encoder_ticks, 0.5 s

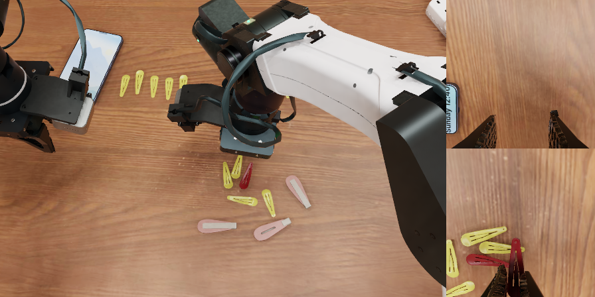R joints 37 116 84 -53 -6 -48, 317 8 54, 5 16 -99, 100 -7 4, 12. L joints 9 100 74 -66 9 105, 300 268 98, -3 -16 -99, -99 12 1, 36. Camera -6 -24 699, 44 8 -90, 7 -100 -6
2466,3369,3008,1447,1980,1505,12,2154,3188,2885,1300,2152,3242,36

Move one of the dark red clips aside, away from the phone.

2417,3280,2873,1505,2004,1756,0,2154,3188,2885,1300,2152,3242,36
